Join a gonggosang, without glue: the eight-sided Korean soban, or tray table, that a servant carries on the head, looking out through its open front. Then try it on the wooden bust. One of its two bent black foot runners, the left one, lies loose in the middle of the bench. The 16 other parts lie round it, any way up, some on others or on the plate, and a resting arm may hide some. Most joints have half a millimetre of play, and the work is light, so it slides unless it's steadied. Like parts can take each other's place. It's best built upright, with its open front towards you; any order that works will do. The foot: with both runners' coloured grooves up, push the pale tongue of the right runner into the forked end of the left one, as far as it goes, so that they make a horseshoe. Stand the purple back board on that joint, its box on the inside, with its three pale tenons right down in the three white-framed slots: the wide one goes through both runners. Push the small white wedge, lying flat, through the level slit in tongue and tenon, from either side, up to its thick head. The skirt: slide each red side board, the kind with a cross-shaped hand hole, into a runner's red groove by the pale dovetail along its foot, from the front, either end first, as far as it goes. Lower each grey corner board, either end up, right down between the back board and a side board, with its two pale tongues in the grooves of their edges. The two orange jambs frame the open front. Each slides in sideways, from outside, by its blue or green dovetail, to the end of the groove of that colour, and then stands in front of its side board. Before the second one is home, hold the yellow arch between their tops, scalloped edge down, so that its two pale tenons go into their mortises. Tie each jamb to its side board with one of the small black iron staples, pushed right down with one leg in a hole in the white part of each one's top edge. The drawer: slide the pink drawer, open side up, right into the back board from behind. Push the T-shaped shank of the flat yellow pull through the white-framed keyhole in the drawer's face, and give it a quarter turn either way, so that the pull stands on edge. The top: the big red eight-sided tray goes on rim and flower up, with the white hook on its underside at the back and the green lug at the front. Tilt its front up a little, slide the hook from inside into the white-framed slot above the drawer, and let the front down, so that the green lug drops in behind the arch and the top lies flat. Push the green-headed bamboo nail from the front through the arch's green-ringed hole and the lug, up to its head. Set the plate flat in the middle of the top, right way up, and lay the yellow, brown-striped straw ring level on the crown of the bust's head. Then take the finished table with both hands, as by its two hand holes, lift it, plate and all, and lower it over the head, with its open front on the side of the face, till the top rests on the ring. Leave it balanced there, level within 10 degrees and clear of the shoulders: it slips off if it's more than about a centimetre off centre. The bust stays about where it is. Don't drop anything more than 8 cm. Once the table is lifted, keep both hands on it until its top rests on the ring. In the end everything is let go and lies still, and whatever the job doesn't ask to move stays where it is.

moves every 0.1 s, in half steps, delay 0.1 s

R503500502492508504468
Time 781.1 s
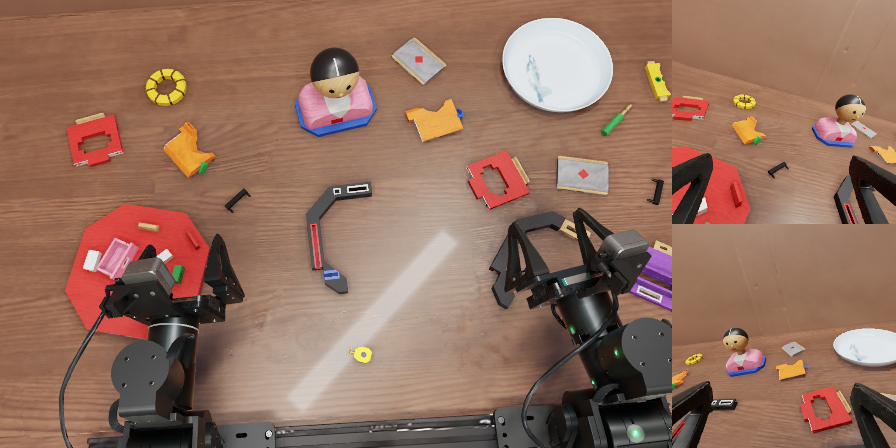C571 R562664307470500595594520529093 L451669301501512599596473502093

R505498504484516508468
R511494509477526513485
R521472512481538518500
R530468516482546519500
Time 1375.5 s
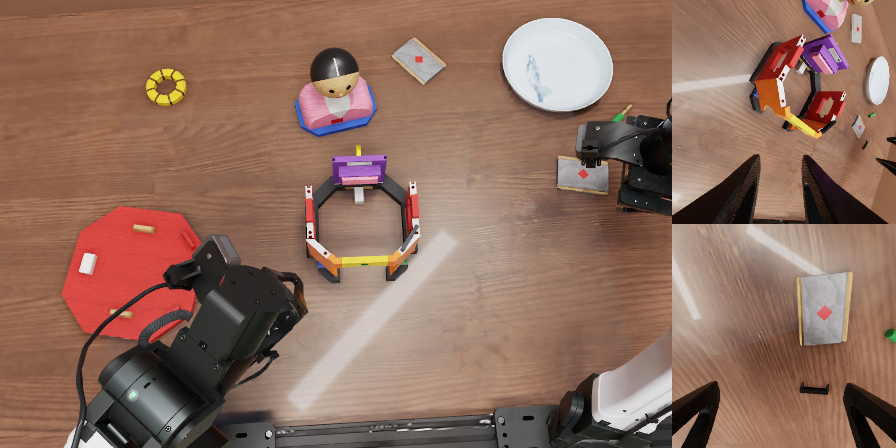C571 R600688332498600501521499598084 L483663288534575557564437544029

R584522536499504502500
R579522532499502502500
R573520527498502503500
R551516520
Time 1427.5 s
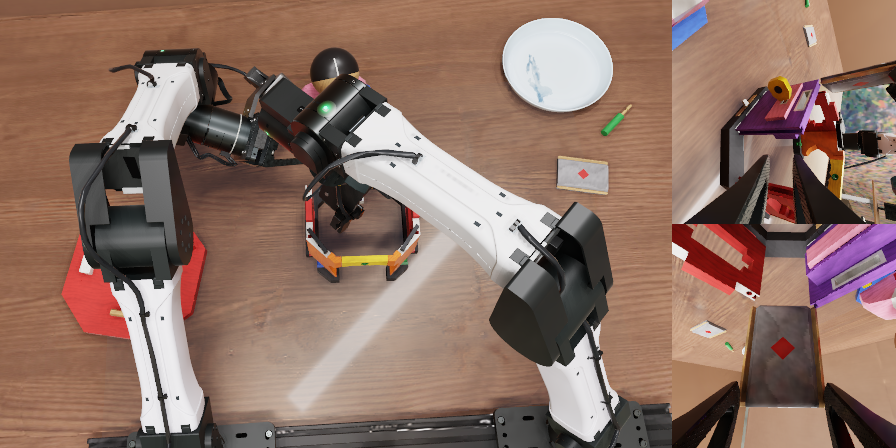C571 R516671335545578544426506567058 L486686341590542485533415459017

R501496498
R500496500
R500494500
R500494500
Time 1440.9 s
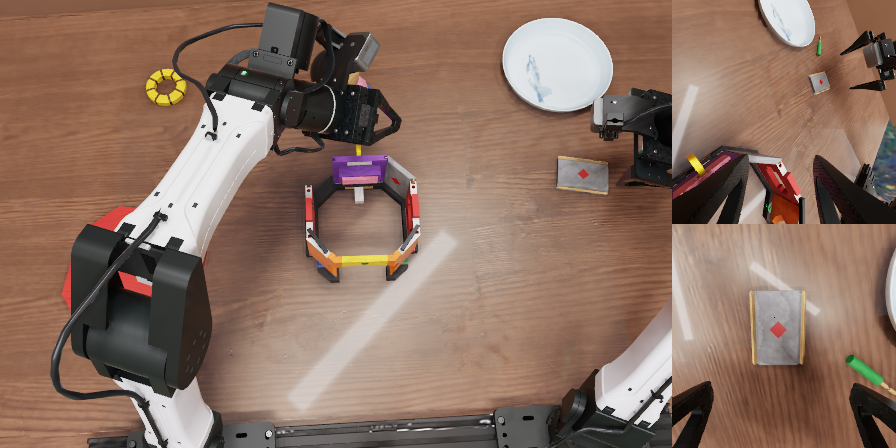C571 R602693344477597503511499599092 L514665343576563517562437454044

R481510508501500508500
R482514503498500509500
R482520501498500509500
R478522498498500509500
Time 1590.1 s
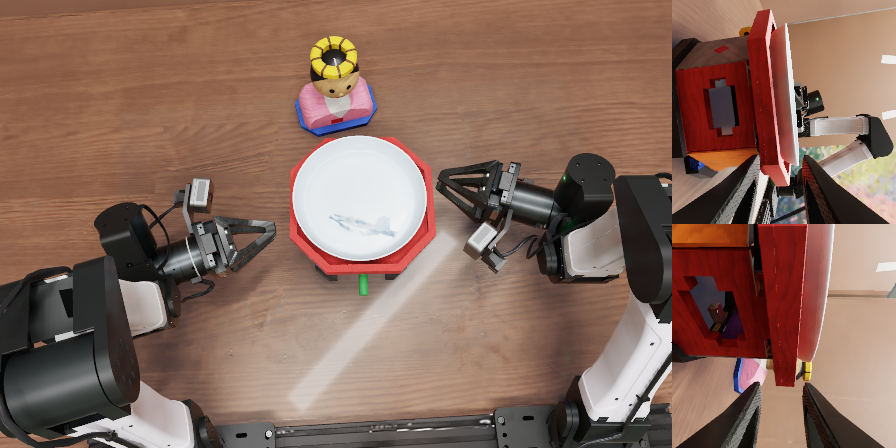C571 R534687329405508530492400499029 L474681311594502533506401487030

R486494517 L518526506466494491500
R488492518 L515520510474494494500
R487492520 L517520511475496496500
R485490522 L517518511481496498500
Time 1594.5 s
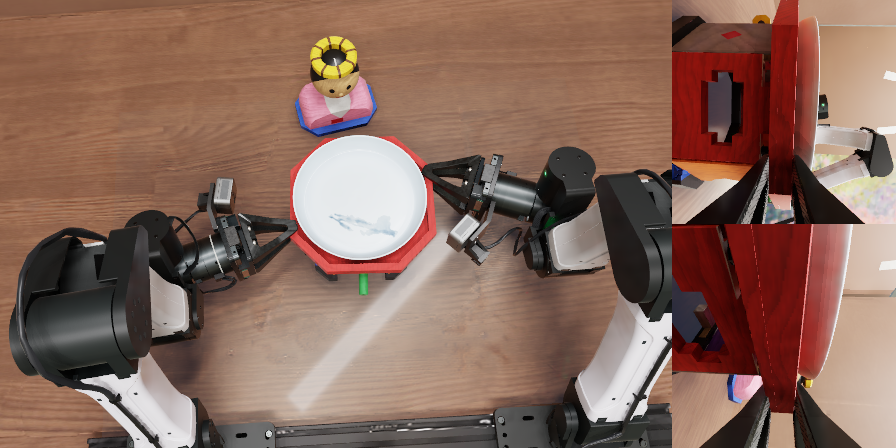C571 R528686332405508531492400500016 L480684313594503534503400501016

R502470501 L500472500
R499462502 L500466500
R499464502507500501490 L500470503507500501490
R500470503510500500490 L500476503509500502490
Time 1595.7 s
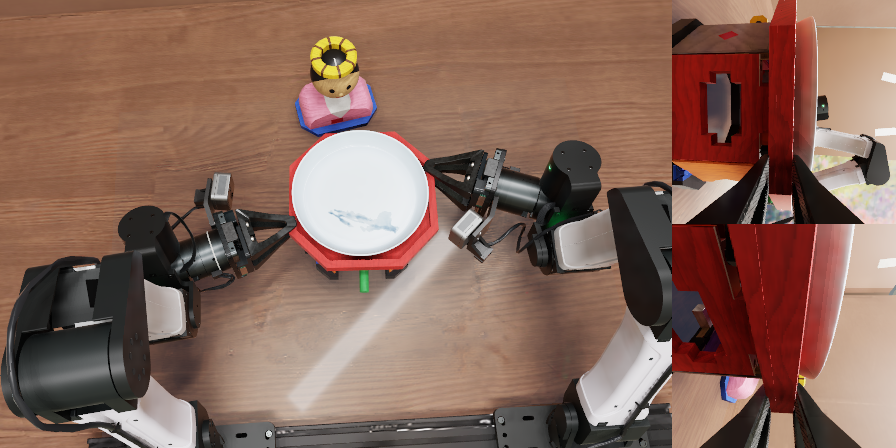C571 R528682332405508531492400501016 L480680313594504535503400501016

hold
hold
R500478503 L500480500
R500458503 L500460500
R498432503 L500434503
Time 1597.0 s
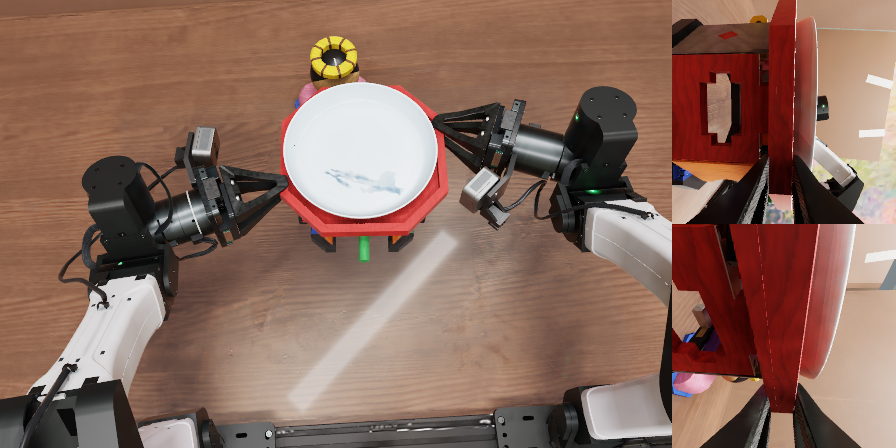C571 R528657337406509532491400503016 L479654318594504534503400503016

R484426569509490502490 L492432555507490501490
R481444579504488501490 L490446564503488500490
R479462588500486500490 L490462571500488500490
R483486566497490500490 L492484555497492500490
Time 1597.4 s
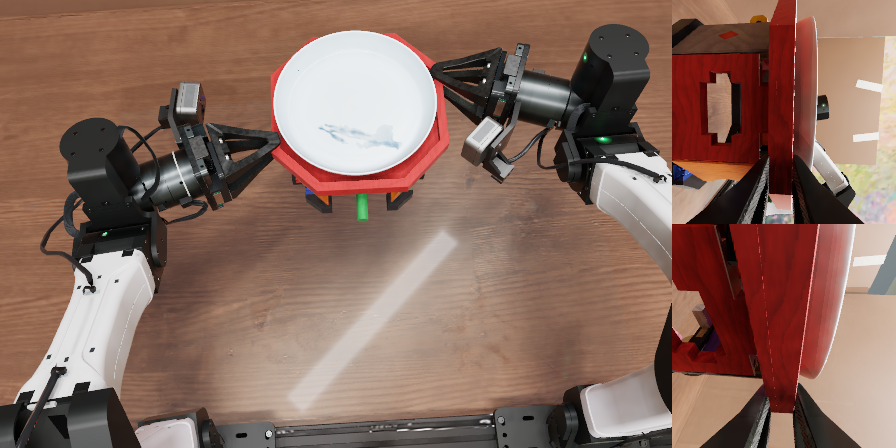C571 R526644347404507528491400497016 L478642326593502538503400498016

R485492567499490502490 L492490558497492500490
R483492576499490502490 L492490565497490500490
R483494566500492500490 L492492555497492500490
R484498569500490500490 L492496558498492499490
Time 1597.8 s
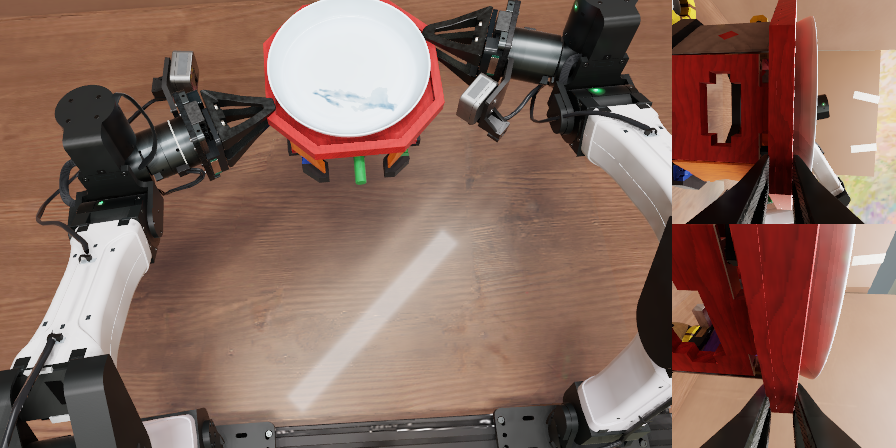C571 R524641357403507525492400497016 L477640335591503541503400499016

R481498579500490500490 L492498565498490499490
R485500567502492501490 L494500556500492500490
R484504569500492500490 L494502559500492500490
R483502579500490500490 L492500568500492500490
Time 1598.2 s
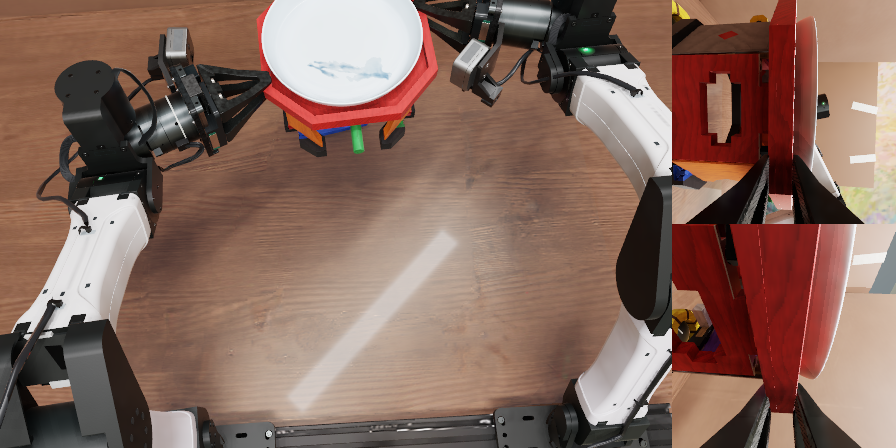C571 R522640366403508521492400497016 L475639342590503544503400499016

R485502570502492501490 L494502559500492500490
R485508570502490501490 L493508561500492500490
R482510578500490500490 L493508566500492500490
R485508564502492501490 L495508557502494501490
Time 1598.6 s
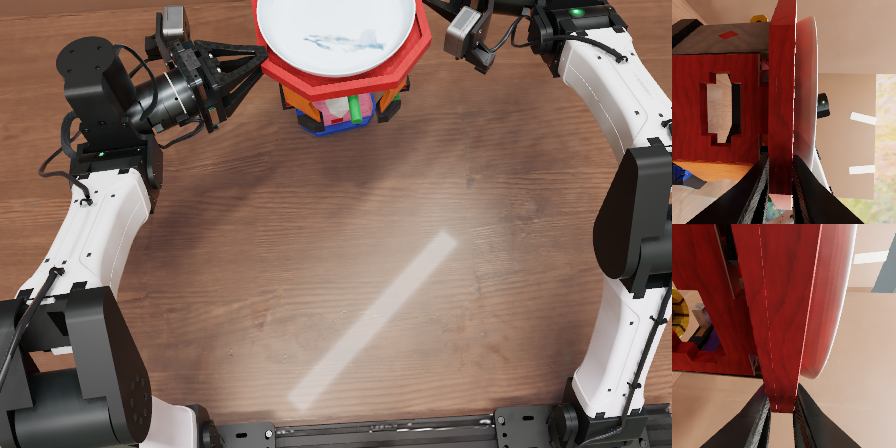C571 R519640376402508517491400497016 L474638350588503548503400500016

R486520563502492501490 L495518557502494501490
R484526569502490501490 L496526563502494501490
R486524556502492501490 L497524552
R490544541 L498542542
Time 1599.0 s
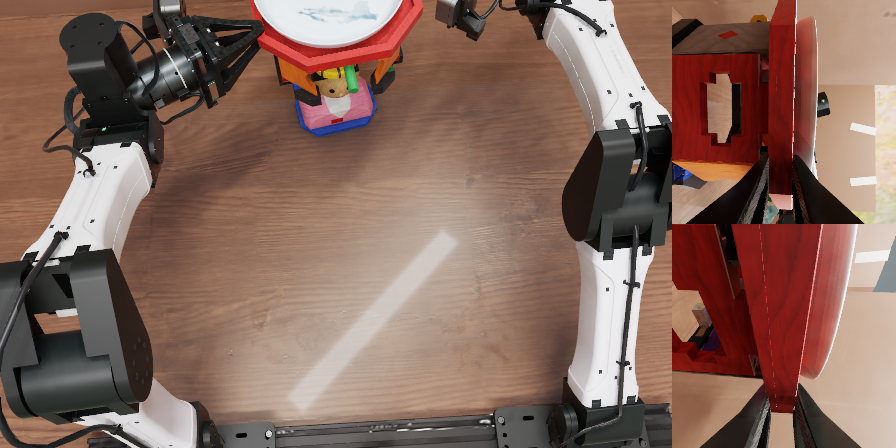C571 R516641388401508513492400496016 L472639360585503552503400500016

R492546532 L495546535500498500490
R493542528 L495542532
R495548519 L496544525
R497546513 L496542518
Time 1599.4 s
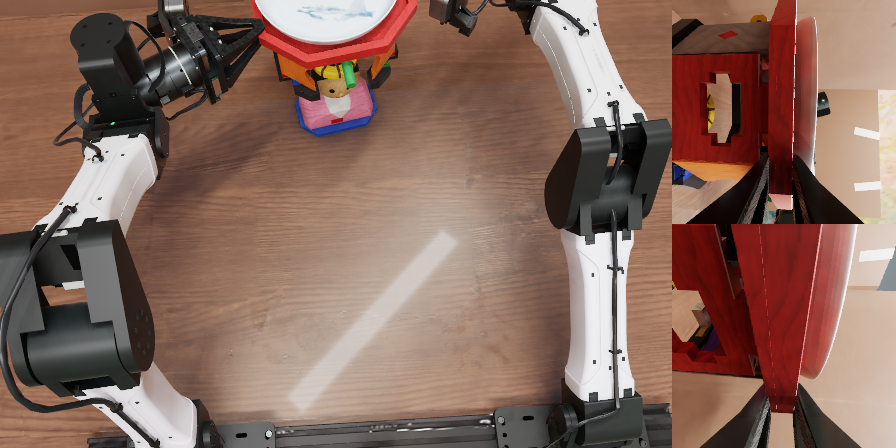C571 R515646393401508512492400496016 L472644364585503553504400500016

R497542510 L497540513
R497548508 L498542512
R498554506494498501490 L498546509
R498560503492498501490 L498550506493498499490
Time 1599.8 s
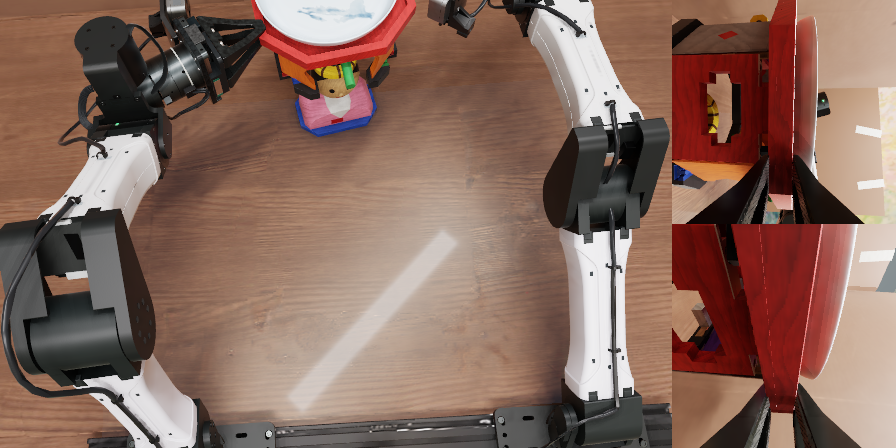C571 R515647393401507513492401493016 L472646365585502552504400497016

R499558502490498500490 L499548504493498499490
R498550499493498499490 L499542502494498498490
R498540499 L499536502
R498534499496498499490 L499528502
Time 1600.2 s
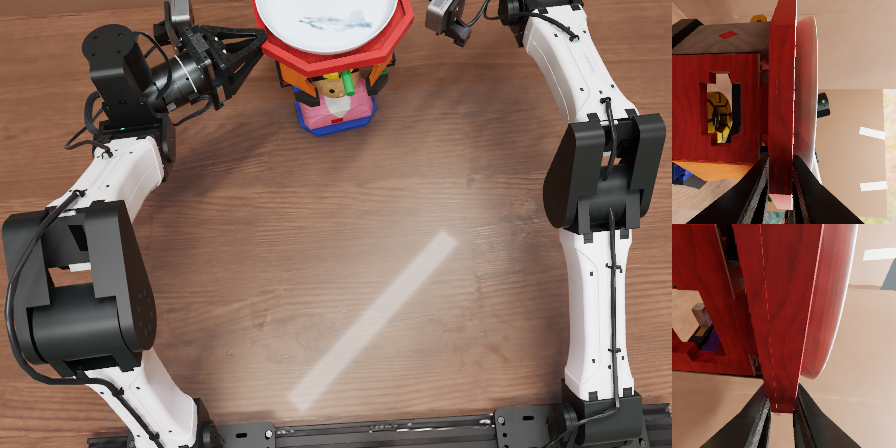C571 R515653394401507513493400494016 L472651366585503552504400498016

R498524499 L499520502
R498520499 L499516502
R498520499 L499516502
R498520499 L499516502
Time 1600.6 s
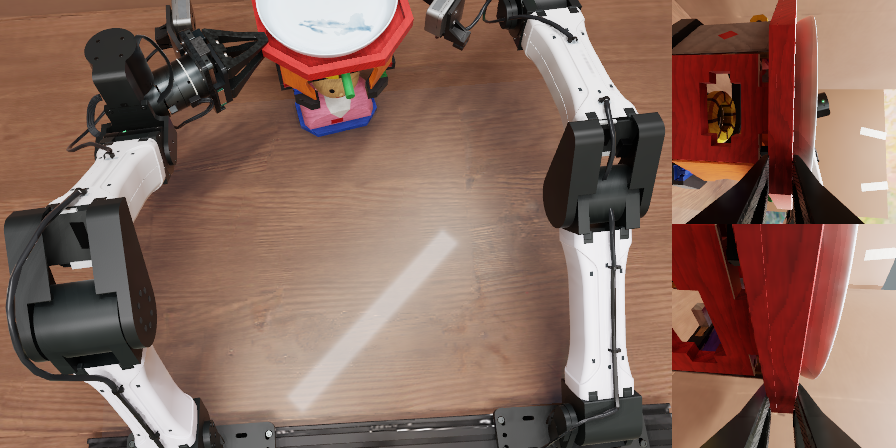C571 R515654394401507513493400494016 L472652366585503552504400498016

R498520499 L499514502
R498520499494498501490 L499514502
R498518499494498501490 L499512502
R500512500 L499508502
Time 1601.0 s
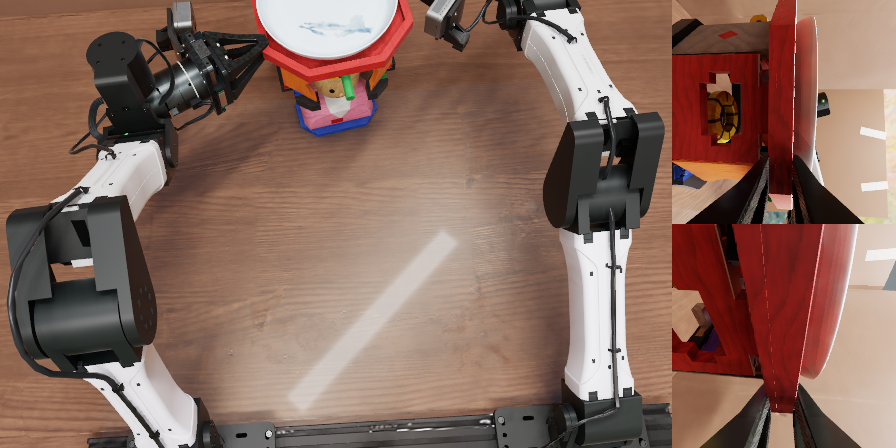C571 R515655394401507512492400495016 L472653365585502552504400498016

R500508500 L499504502
R500508500 L499504502
R498508499 L499504502
R498508499 L499504502
R500508500 L499504502
R500508500 L499504502
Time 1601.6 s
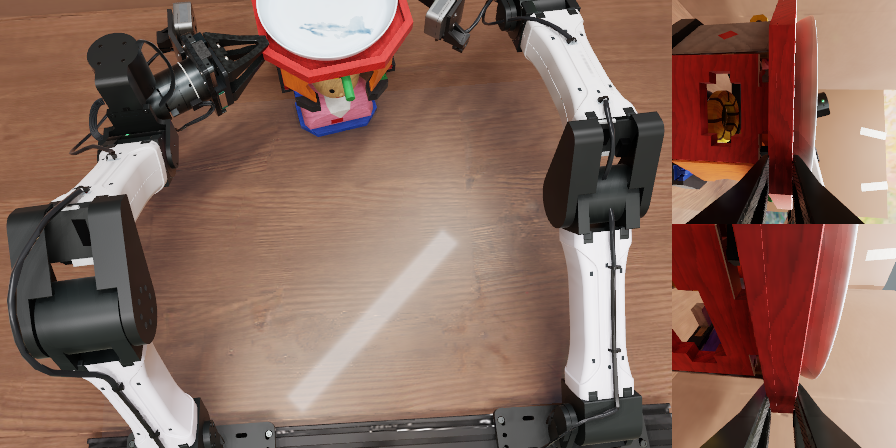C571 R515655394401507512492400495016 L472654365585502552504400499016

R500506500
hold
L499496502
L499496502
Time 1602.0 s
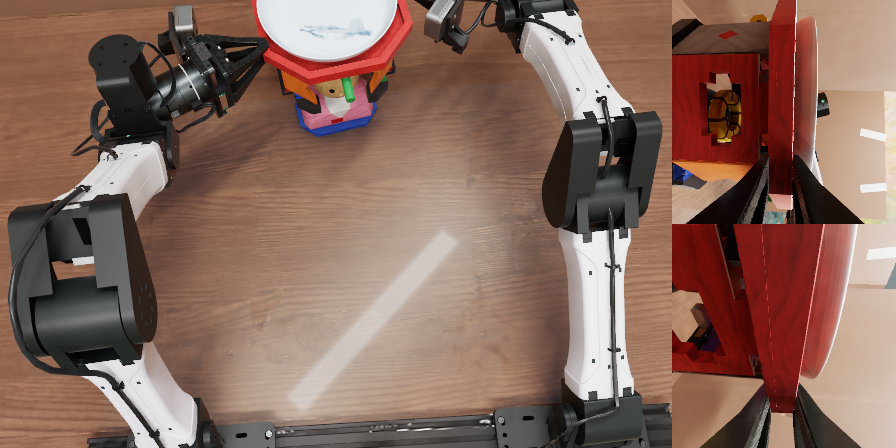C571 R515656394401507512492400496016 L472655365585503552503400500016

L499496502
L499496502
L499496502
L499494502
L500496500
L500496500
R504508501 L504508501
R509520502 L508520499
R506536502 L508536499
R504550501 L507548498
R504546498 L506540499
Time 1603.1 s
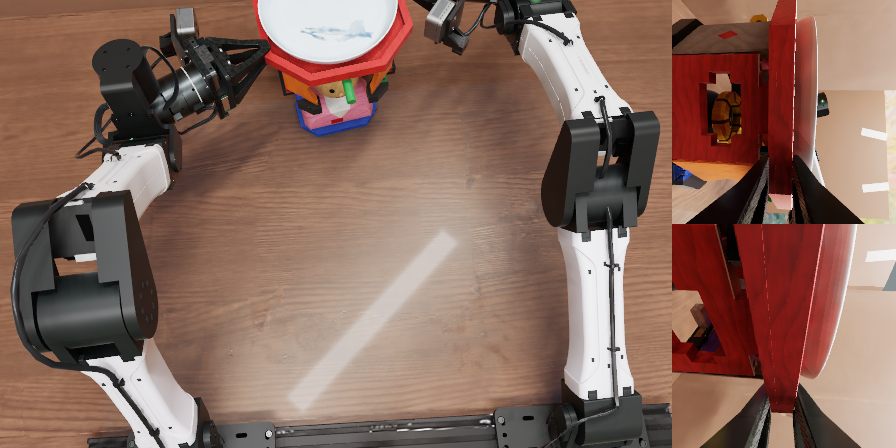C571 R515658394401506511493400494016 L472657366585502553504400498016

R504548498 L504542498
R504542498 L504538498
R502540497 L504536498
R502542497 L505536497
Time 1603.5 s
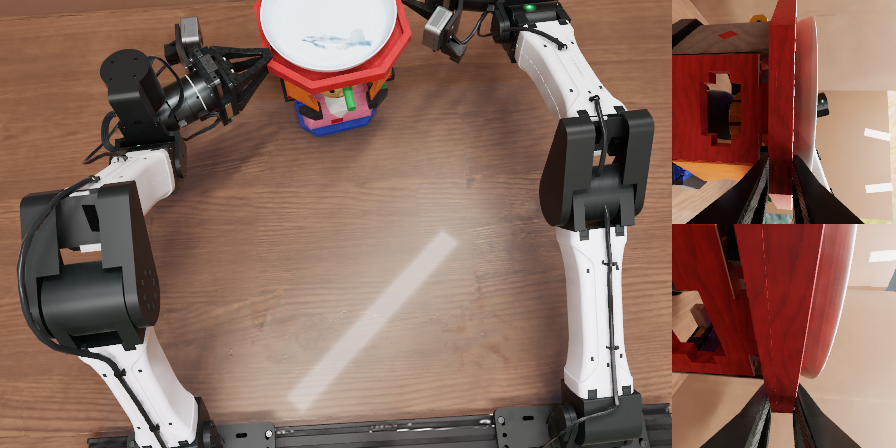C571 R515663394401506511493400495016 L472661366585502553503400498016

R504540495 L504534495
R504536495 L502532497
R502530497 L502526497
R502530497 L502526497
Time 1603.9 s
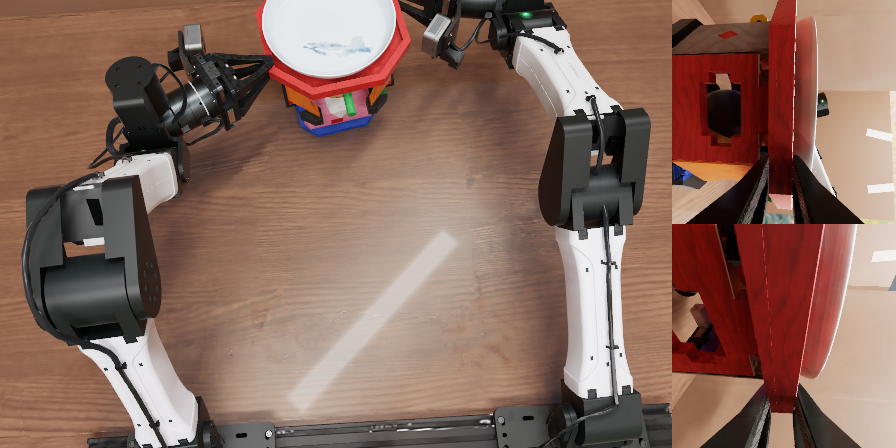C571 R515666394401506511493400495016 L472665366585502553503400499016

R502530497 L502526497
R504528495 L502522497
R504524495 L502520497
R502520494 L502516497
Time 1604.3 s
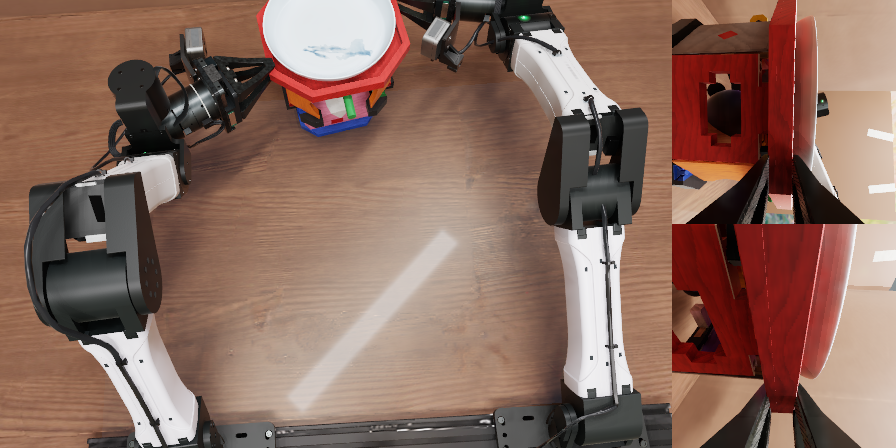C571 R515668394401506511493400495016 L472666366585502553503400499016

R501518496 L502514497
R501518496 L502514497
R502516497 L502512497
R502512497 L502510497
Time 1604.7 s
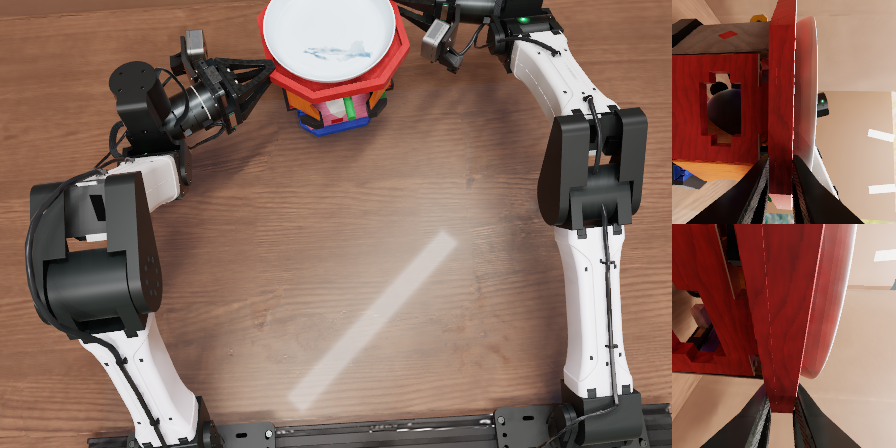C571 R515669394401506511493400496016 L472667366585503553503400500016

R501506498 L503504500
hold
hold
L501496498
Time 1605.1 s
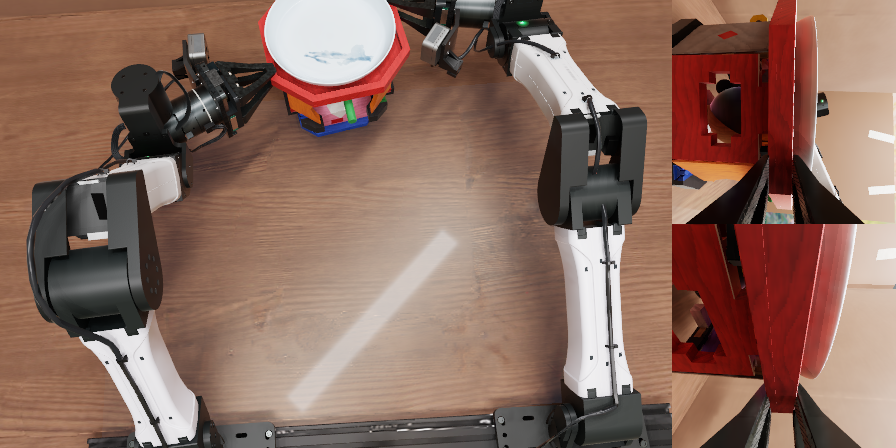C571 R516671394401507511493400497016 L472669366585503553503400501016

L501496498
hold
L500496500
R500496500 L500496500
L500496500
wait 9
R501500496 L501500498
R502504494 L502502494
R503504490 L503502490
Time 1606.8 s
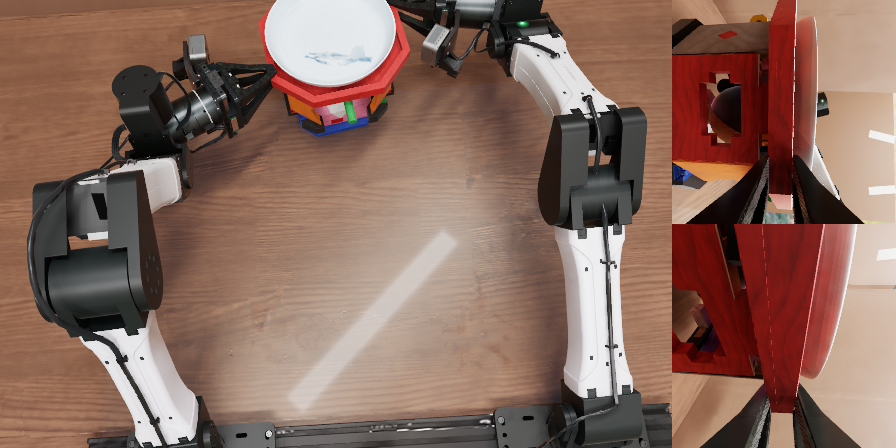C571 R516672393401507511493400498016 L472670365585503553503400501016

R504496488 L503498490
R504490485 L504492488
R504490485 L503492487
R501490486 L501490486
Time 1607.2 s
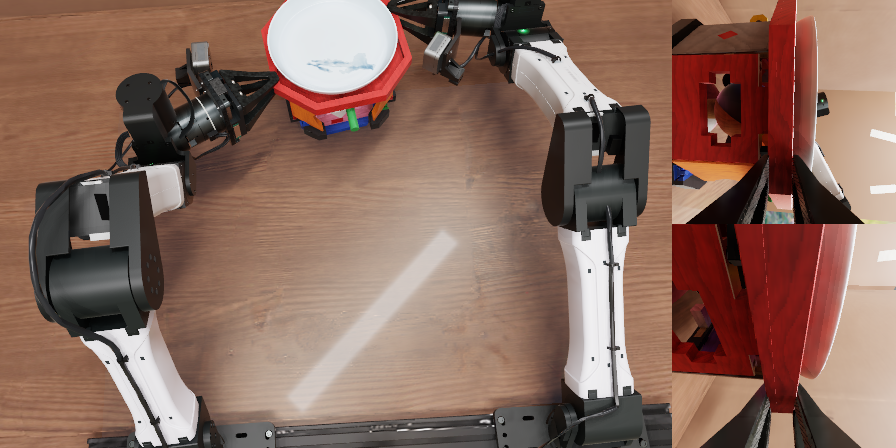C571 R517673392401507511493400497016 L473671363585503553503400501016

R501490486 L501490486
R500492490 L500490487
R499492494 L499490492
R498492496 L499490494
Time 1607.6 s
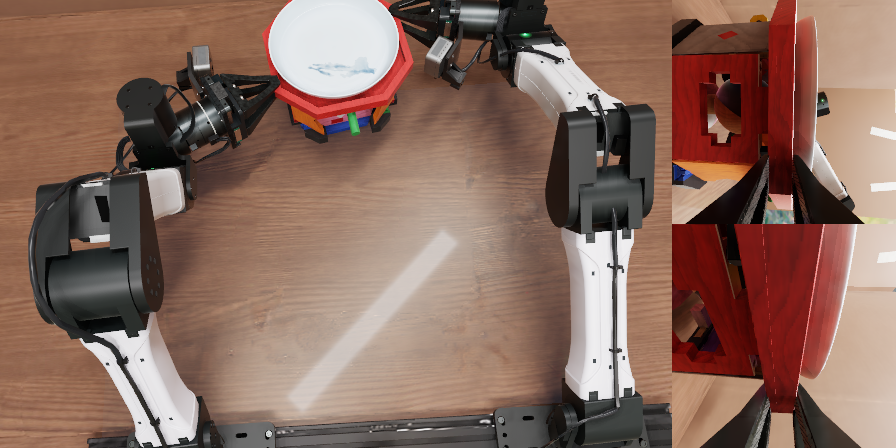C571 R517673390401507512492400497016 L474671362585503552503400500016

R498492496 L499490494
R498492496 L499490494
R500492497 L499490494
R500492497 L499490494
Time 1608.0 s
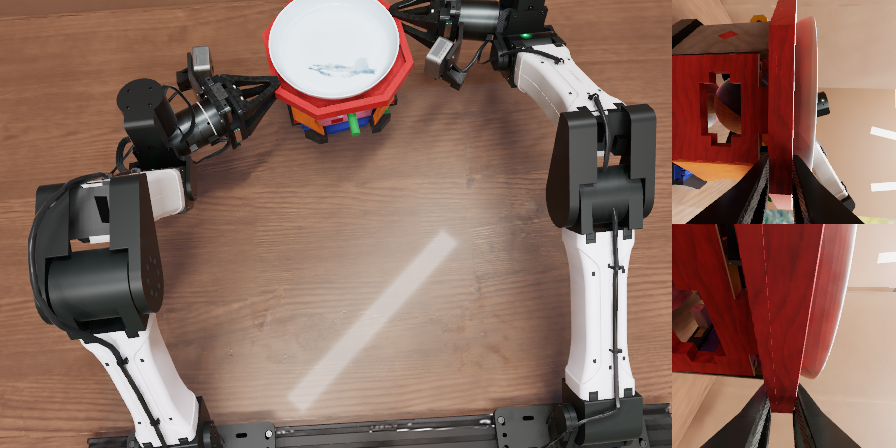C571 R517673390401507512493400496016 L474671362585503552503400500016

R500492500 L498490499
R500492500 L498490499
R500492503 L497490500
R500492503 L499490502
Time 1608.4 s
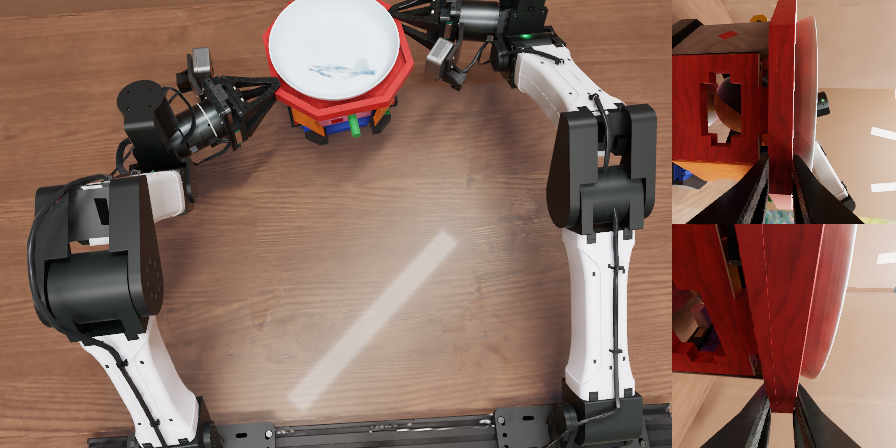C571 R517673389401507511493400497016 L474671361585503553503400501016

R500492503 L499492502
R499492502 L499492502
R499492502 L499492502
R500494503 L499494502
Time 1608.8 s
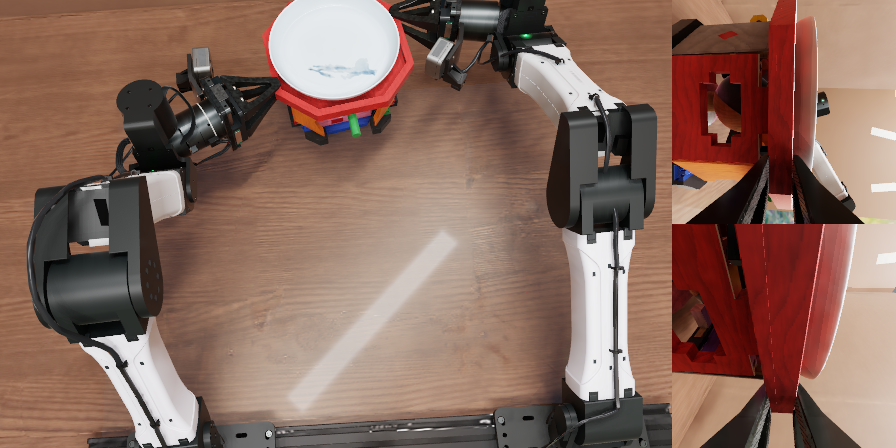C571 R517673389401507511493400497016 L474671361585503553504400501016

R500496503 L499496502
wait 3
R494500501 L496498502
R491500498 L492498501
R493502499 L494500501
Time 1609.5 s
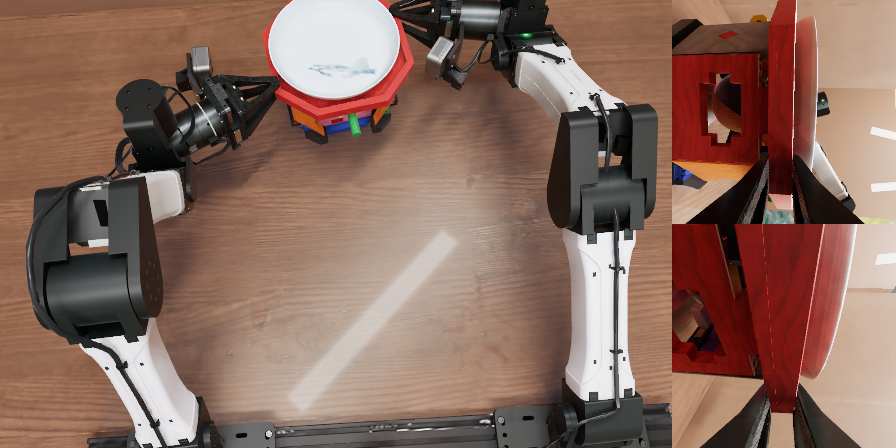C571 R517672389401507511493400496016 L474670361585503553504400500016

R494506501 L494504501
R496510499 L494508501
R496512499 L497510500
R497516500 L497514500
